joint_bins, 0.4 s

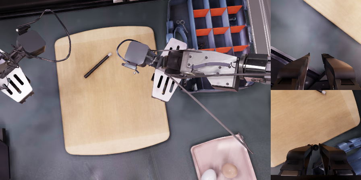R joints -21 14 16 -4 45 8, 172 -59 77, 13 23 -96, 90 -44 1, 13. L joints 45 -14 38 2 64 7, 194 292 123, 0 0 -100, -82 -57 0, 21. Camera 14 24 888, 15 -2 -99, -14 -99 0

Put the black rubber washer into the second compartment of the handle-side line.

119 104 157 120 123 151 39 128 128 128 128 128 128 104
